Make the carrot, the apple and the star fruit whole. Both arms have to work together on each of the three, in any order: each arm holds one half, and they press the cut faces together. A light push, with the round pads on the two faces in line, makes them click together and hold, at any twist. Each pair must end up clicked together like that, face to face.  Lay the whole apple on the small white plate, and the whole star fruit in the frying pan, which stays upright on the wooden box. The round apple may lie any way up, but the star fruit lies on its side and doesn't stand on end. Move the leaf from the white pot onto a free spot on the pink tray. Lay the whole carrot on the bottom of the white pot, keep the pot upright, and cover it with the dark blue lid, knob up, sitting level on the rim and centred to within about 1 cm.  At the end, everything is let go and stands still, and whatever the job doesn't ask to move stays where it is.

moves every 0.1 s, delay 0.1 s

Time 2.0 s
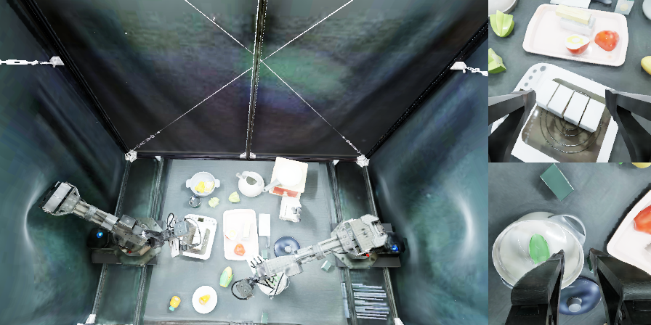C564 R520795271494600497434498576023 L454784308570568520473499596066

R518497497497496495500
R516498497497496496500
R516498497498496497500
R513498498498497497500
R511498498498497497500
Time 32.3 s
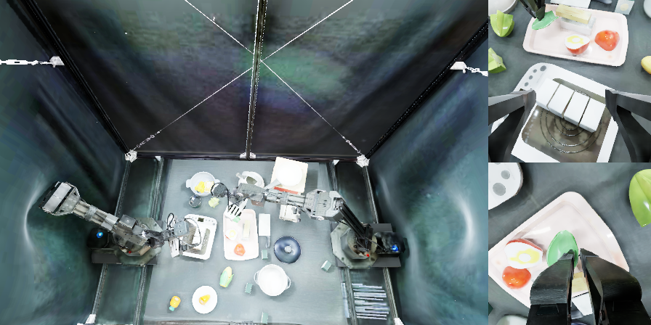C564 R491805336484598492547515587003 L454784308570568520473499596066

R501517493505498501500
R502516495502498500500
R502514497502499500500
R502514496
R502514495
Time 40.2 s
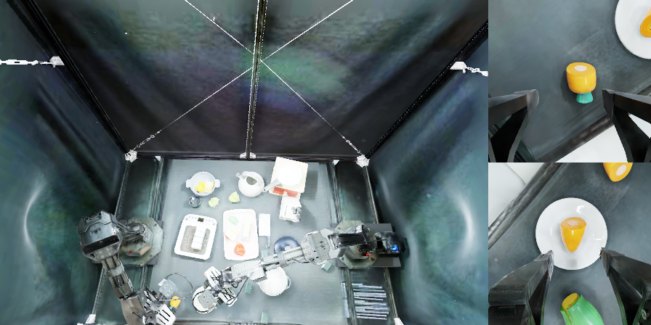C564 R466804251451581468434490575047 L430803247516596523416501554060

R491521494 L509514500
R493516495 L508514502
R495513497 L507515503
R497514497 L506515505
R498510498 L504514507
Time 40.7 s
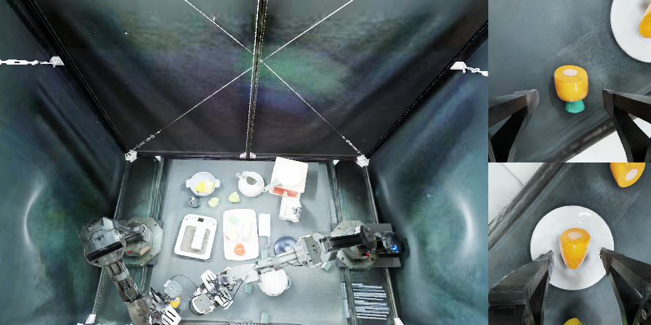C564 R463810249451581467433489574047 L433808247516596522416502554060

R499509498 L503513507
R499508499 L503513507
R500508499 L502511507
R500508499 L502510507
R500508499 L502509507
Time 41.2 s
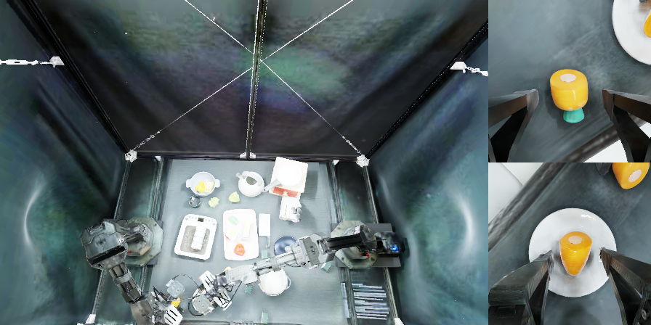C564 R462811248451581467433489574047 L434811247516596522417501555060

R501507499 L501509508
R501506500 L501509508
R501506500 L501507507
R501506500 L501505507
R501505500500500499492 L501504506502499501492
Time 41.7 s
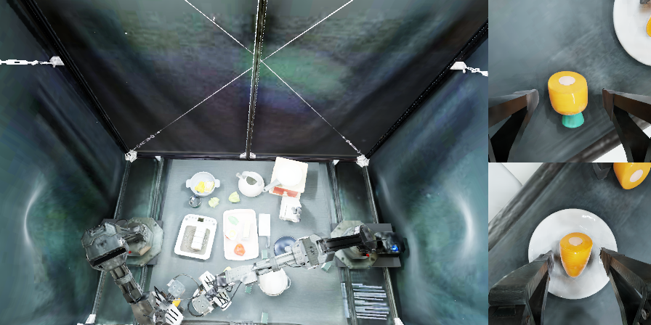C564 R462812248451581467433489573047 L434813247516596522417502555060

R501504500500500500492 L501505506502499501492
R501503500500500500484 L500504507502499501484
R501501500500500500484 L500503505501500501484
R501502500500500500484 L500502503501500501484
R501502500500500500484 L500501501500500500484
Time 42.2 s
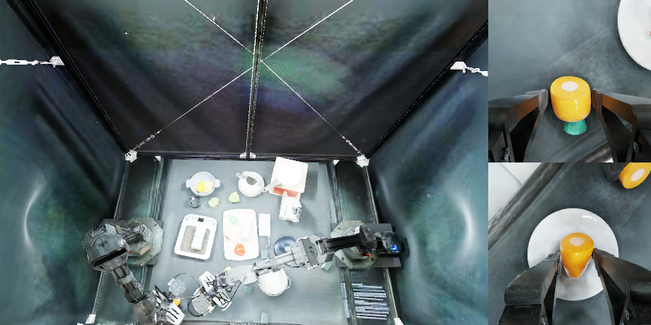C564 R462812248451581467433489573029 L434814249515596524416500554036

R501502501500500499484 L499500500500500500484
R502502500500500499484 L499500500500500500484
R502501500500500499492 L499500500500500500484
R501501501500500499492 L500500500500500500492
R502501500500500499492 L500500500500500500492
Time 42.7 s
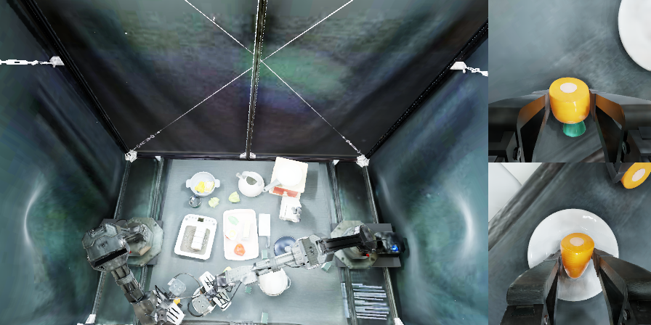C564 R462812248451581467433489574028 L434814249515596524416500554031

L500500500500500500492
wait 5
R501492500 L500491499
R502484501 L501481499499501500490
R508471504506500498490 L507475493493502498490
R513461507511499498490 L514473487486503496490
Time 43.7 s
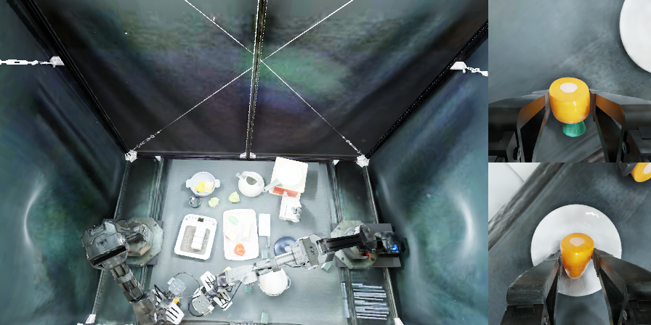C564 R465812249455584469433491574028 L434810249515596523417500555031

R516458509516499499490 L520481483481505495490
R518463512519499499490 L523489483479505494490
R518471515521499499490 L524492483478506492490
R515474517522500500490 L524492483477506491490
R511474519522501502490 L524489485478506490490
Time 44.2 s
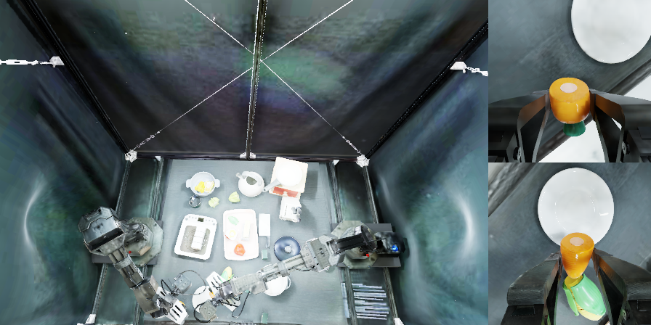C564 R474804254462592495431476568028 L443806243524597492423524558031

R508474520522502504490 L525486486478506489490
R504474519522502506490 L524484488479506488490
R501474520522502507490 L524482489480506487490
R498474518522502509490 L523480492480506486490
R495474517521502510490 L521478495481506485490
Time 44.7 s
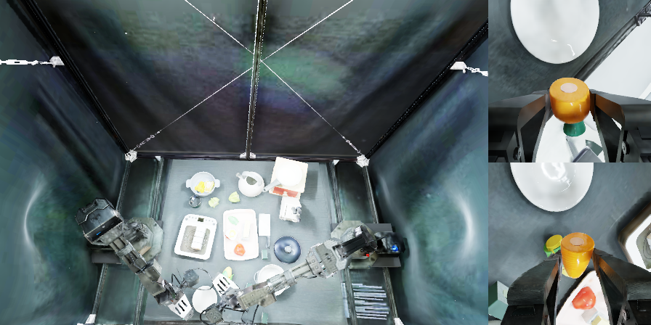C564 R479800263460587527435452559028 L452801239537584462434553553031

R493475513520502511490 L520476498481505484490
R491477511520502513490 L518476500482505484490
R489480509520502514490 L516475504482503483490
R488485507520501514490 L514476507482502483490
R488487503519501515490 L512476511483502482490
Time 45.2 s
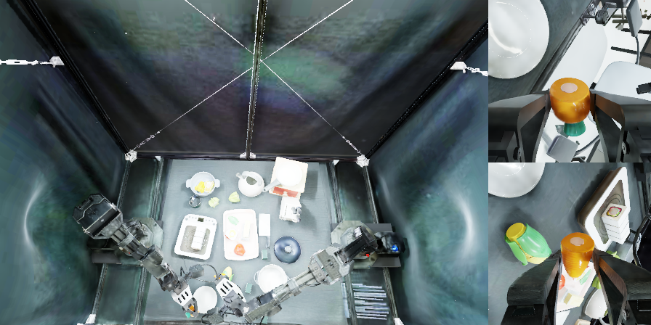C564 R476792269449568553448427544028 L458793240550561439453578540031

R486487500518500516490 L509477514483501481490
R485487496516499517490 L505482517485500482490
R485488493514499516490 L502487518487500484490
R487489494509499512490 L501492513491500489490
R488491492506499509490 L502496512494499493490
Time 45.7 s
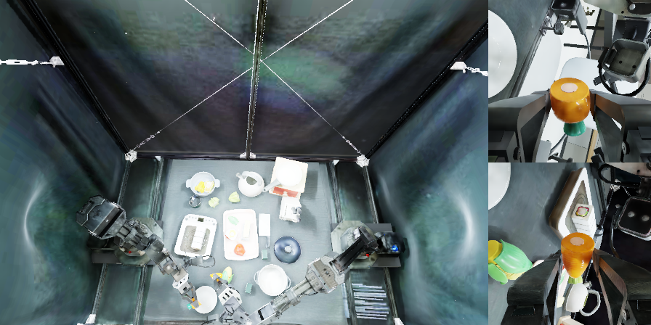C564 R473790268439544566464411526028 L460787247561535429473594523031

R488491492505499508490 L501500510496499496490
R488493491504498508490 L502501511497499496490
R489492490503498508490 L502501510498500496490
R491493492502499506490 L502500507498500497490
R491492494501499505490 L503500506
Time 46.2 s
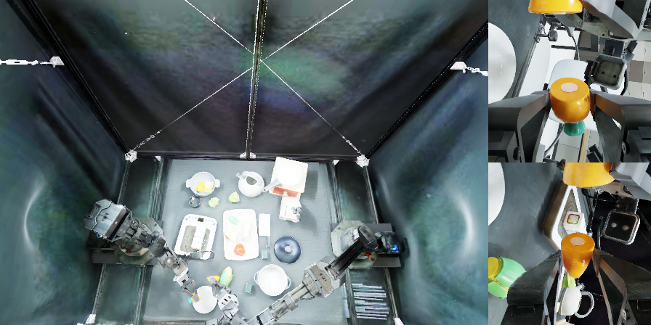C564 R470790266436536568470407521028 L460787251563528428478596518031

R492492493501499504490 L503501506
R491492494501499504490 L504501508
R492493494501499503490 L503501506
R493492495501499503490 L502500503
R495492496500499503490
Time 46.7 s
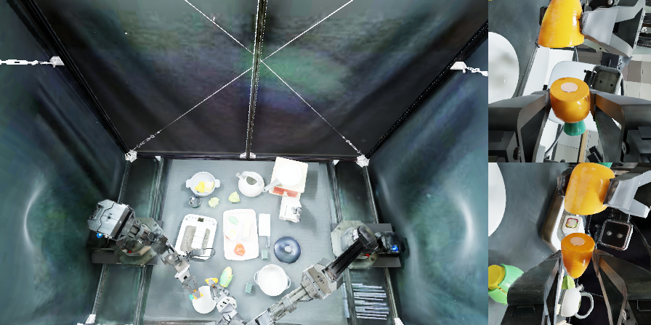C564 R469790264435535568471406520028 L461788253563528427478596518031

R496492497
R496492497500498503490 L501499500
R496492497500498503490
R497493498
R498494499
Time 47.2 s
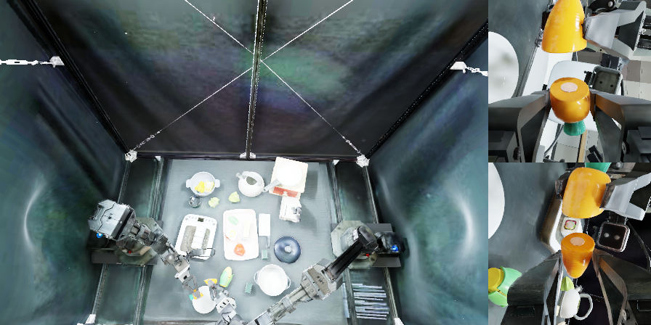C564 R468790264434533567472406520028 L461788253563527427479596518031

R498495500
R499496500
R499497500
R500497500
R500497500
R500497501
R500497500
hold
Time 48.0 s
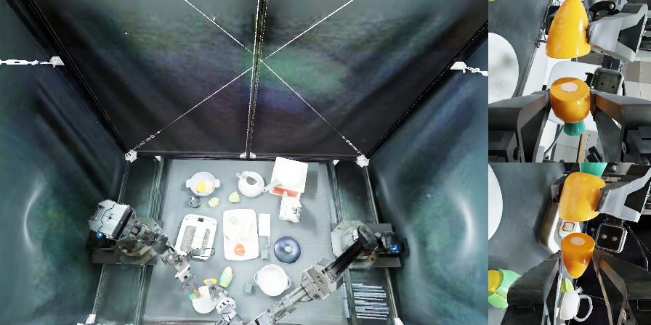C564 R468789263433533567473406520028 L461788253563527427479596518031

hold
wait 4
R498500498502500501490 L502500502498500499490
R496500497503500502490 L503499504497500497490
R495501494504499503490 L505499505496500496490
R494506494505499503490 L505500505496501497490
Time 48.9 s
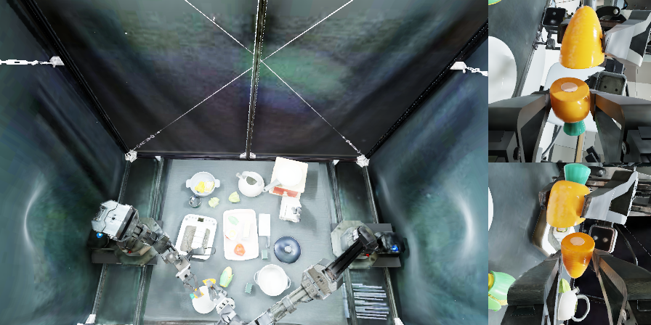C564 R466785263432529568477404518028 L462787254564523427481597515031

R497510495504499501490 L503500503497501498490
R498510497 L502500501
R500511497
R500511497 L502499500
R500511497
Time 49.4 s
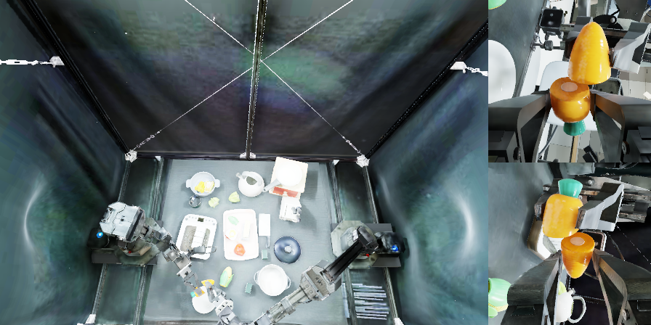C564 R466785263432526568479404515028 L462788255564521426482598512031

R500511497 L502498500
R500510497 L503498501
R500507497 L503499501
R501504495 L503499501
R501502496 L502499501
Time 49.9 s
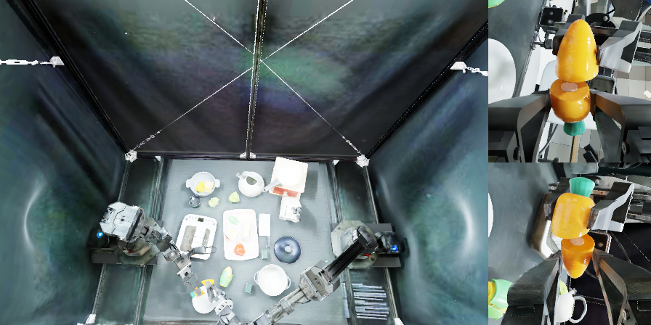C564 R466788261431526568477404515028 L463788255564520426483598512031

R500498501
R499498502
R499498502
R499498502
R500499502
hold
hold
R500499502
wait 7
L501500501
L503499502
L503500503
L505499505
L506499505
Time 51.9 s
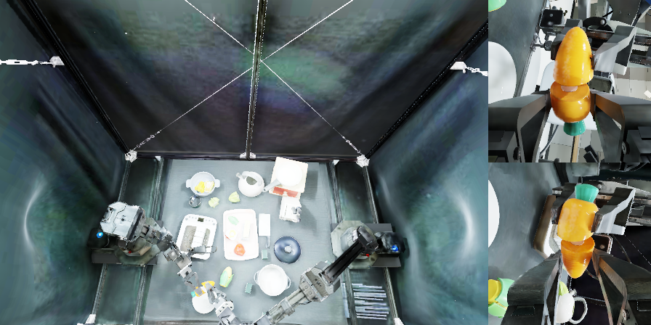C564 R466788262431526568477404514027 L462788255563521425483598513031

L507498506
L509498507
L510498509
R499497499 L511499510
R499497499 L510499510
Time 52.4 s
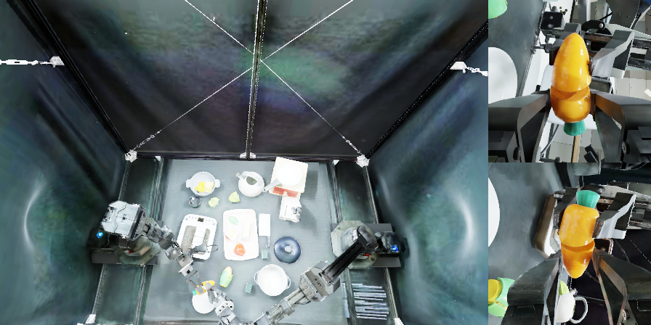C564 R466789262432527568477404515027 L463788256562521424483598513031

R499498499 L510499509
R500497498 L509498508
R499498498 L507499506
R500497498 L507499506
R500498498 L507499506
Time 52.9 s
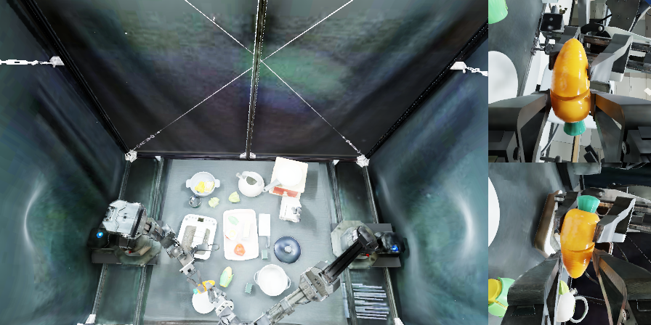C564 R466789262432527568477404515027 L464788257562521424483598513031

L508499506
R499498499 L507499506
R499499499 L506499505
R499498499 L507498506
R499498499 L506499505
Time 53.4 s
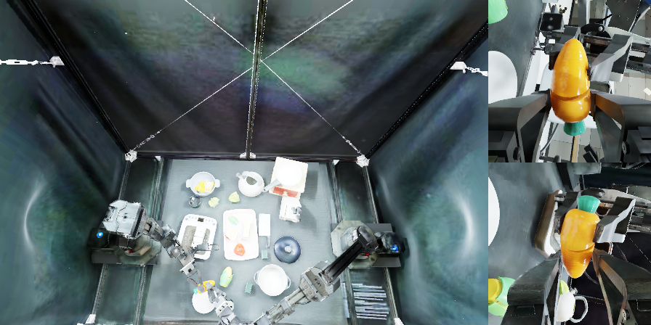C564 R466789262432527568477404515027 L464788257562521424483598513031

R499498499 L506499505
R499498499 L506499506
R499498499 L506499505
R499498499 L506499506
R499498499 L506499505
R499498499 L506499506
R500499500 L503499503500499500490
R500500500500500500490 L500500500
L500500500500500500514
L501500500500500500514
L500499500500500500510
R502502501 L497499497
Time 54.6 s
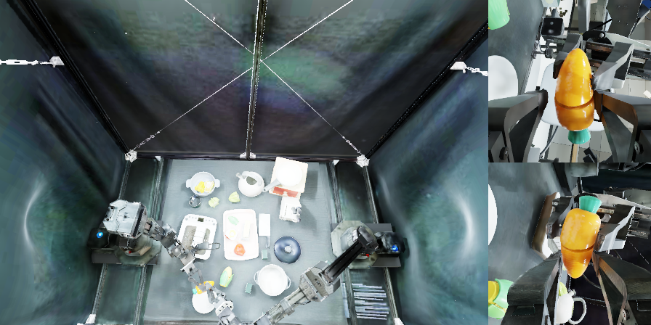C564 R465788262431526568478404514027 L465788258563521425483598513043

R502503501 L497499497
R502503501 L497499496
R502502501 L497499496
R502502501 L492496503
R501502501 L487494510
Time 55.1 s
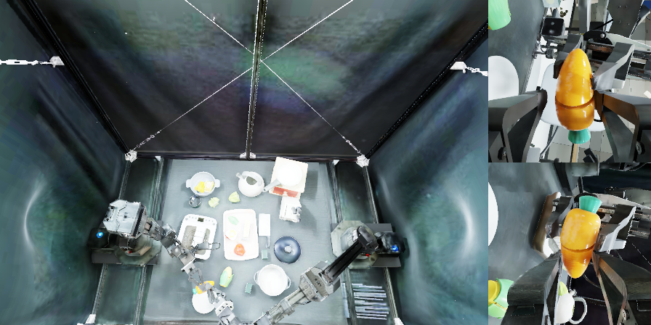C564 R466788262431526568477404514027 L465788258562521424483598513043

R504504506499502496490 L484485521502499498500
R506505508497503494490 L483478526505498496500
R505503508498502495490 L487483518505498497500
R509505515496503491490 L497486517509496495510
R515506520494505487490 L505486519513495493510
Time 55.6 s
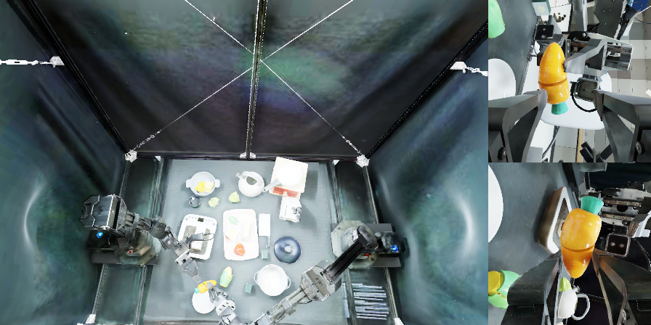C564 R468789262435533568471406518027 L461780266565522427488598518047

R520506526491507483490 L512488525517493491514
R523507528489507482490 L517493527518491491510
R528508527489507481490 L519497527519492490509
R530509524488506481490 L520499527519492490505
R533508520487505481490 L521502530519491491500
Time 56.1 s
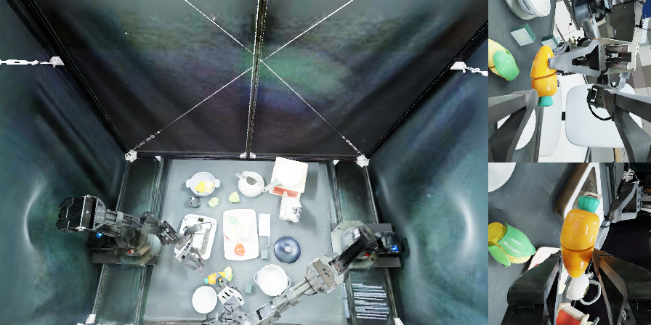C564 R479791271452559566450421535027 L466777277576530442498590543064

R535508517486505481490 L521503530519491492500
R537507515486505481490 L520505531519491493500
R539507512485504482490 L520505532519491493500
R540506509484504483490 L519507532518491494500
R541505506483503483490 L517508531517491495500
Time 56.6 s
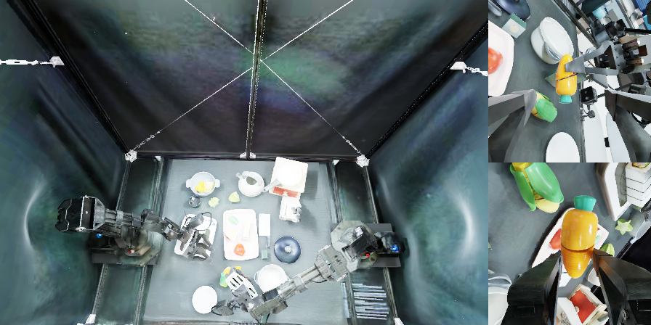C564 R496792275474581552435445553027 L474779290586534462501573568064

R542503503483502483490 L514508527515493497500
R543503501482502484490 L512508524512494498500
R543501498482502485490 L509507518509495499500
R543501496481502485490 L507505513506496499500
R529504498487501489490 L504503507503498500500
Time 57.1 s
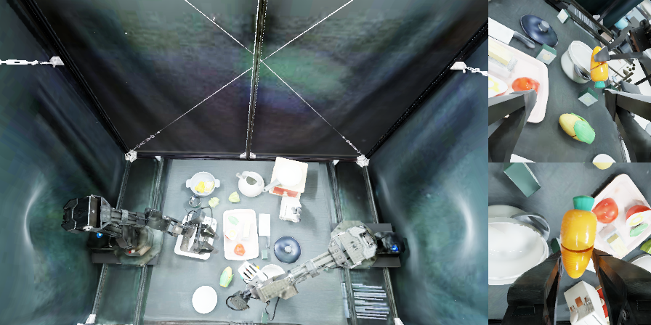C564 R514789274494596529427476564027 L478782299590537475497561579064

R529502496487501490490 L503502503
R534501494485501489490 L502501502
R526501495488501492490 L502500501
R528502493486501492490 L502501502
R533503489483500490490 L502500501
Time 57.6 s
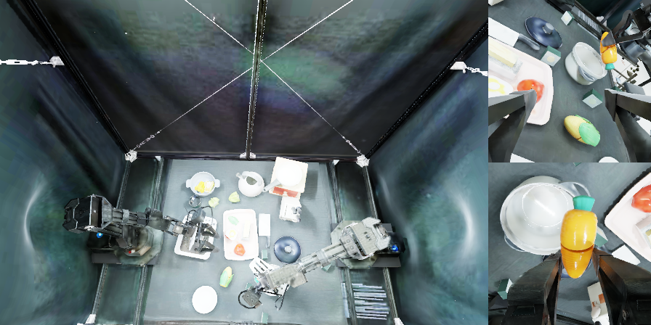C564 R526786271505599510425496567027 L478782299590537476497560580064

R525504492486500492490
R515521496491501495490
R509538498495501496490
R508545498496501496490
R506545500497501496490
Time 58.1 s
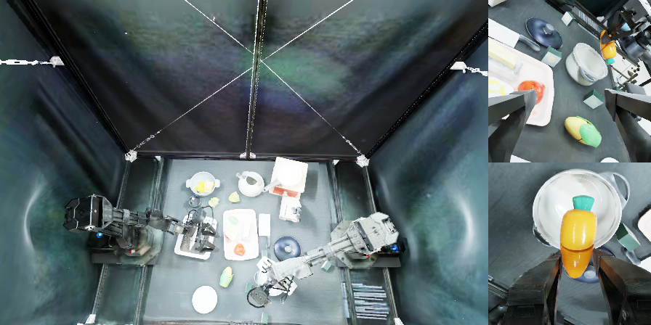C564 R533791267509600497425509566027 L478782300590537476497560580064

R504542502498501496490
R503538503499500496490
R503533503500500496490
R503526503500501496490
R503523502500501496490
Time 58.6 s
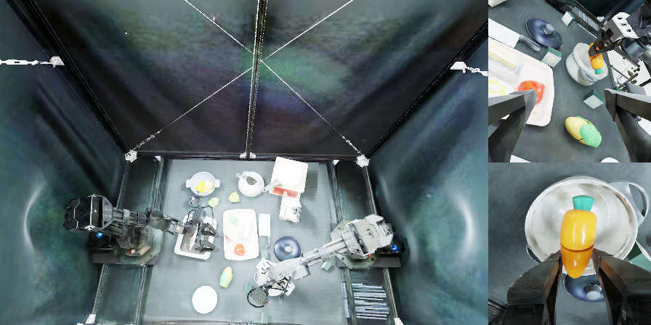C564 R533800267509600495425510566027 L479782300590537476497560580064

R504523503500501496490
R504524503500501496490
R504523503500501496490
R504520502500500496490
R505519502500500496490
